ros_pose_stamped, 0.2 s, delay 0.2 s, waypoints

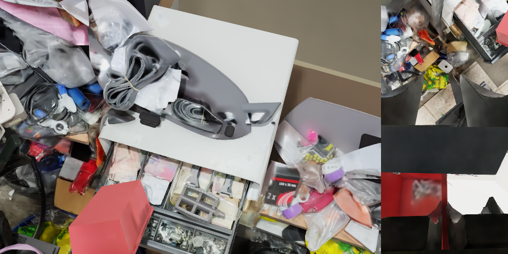R 98 117 1278, 97 17 -19, -21 95 -21, 4. L 168 284 1362, 57 -48 -67, -65 -76 0, 55. Camera -65 -126 2197, 40 13 -91, 30 -95 0
right_pose: {position: {x: 0.0976, y: 0.1171, z: 1.2783}, orientation: {x: -0.149, y: 0.758, z: -0.014, w: 0.635}}
right_gripper: {position: 0.0036}
left_pose: {position: {x: 0.1682, y: 0.2845, z: 1.3623}, orientation: {x: 0.858, y: -0.314, z: 0.381, w: 0.141}}
left_gripper: {position: 0.0550}

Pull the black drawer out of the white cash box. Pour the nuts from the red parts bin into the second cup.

right_pose: {position: {x: 0.0966, y: 0.1169, z: 1.2818}, orientation: {x: -0.188, y: 0.735, z: -0.074, w: 0.648}}
right_gripper: {position: 0.0000}
left_pose: {position: {x: 0.1684, y: 0.2837, z: 1.3626}, orientation: {x: 0.860, y: -0.311, z: 0.378, w: 0.142}}
left_gripper: {position: 0.0553}
